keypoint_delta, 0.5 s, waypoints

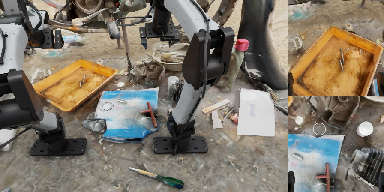R 50 343 717, -5 89 44, 99 -1 13, 94. L -374 331 721, 1 57 82, 100 -1 0, 98. Camera 636, -1 65 76, 100 1 0

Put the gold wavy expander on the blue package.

R439549495512519427452500519
